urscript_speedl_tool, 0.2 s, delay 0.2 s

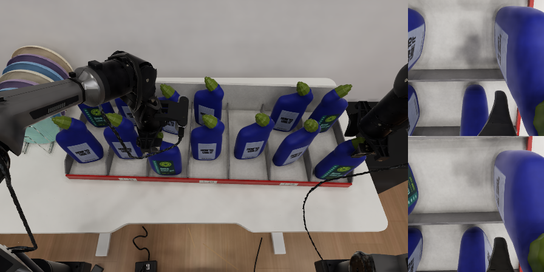R 376 519 286, 1 100 1, -2 1 -100, 51. L -115 522 300, 1 100 -1, -1 -1 -100, 53. Camera 725, 1 86 51, 100 -1 0

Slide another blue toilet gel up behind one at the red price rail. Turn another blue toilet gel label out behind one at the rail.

speedl(in_tool([0.002, -0.100, -0.089, 0.16, 0.01, -0.12]), a=5) # right
rq_move(101) # right
speedl(in_tool([0.015, -0.092, -0.091, 0.29, 0.10, 0.19]), a=5) # left
rq_move(95) # left
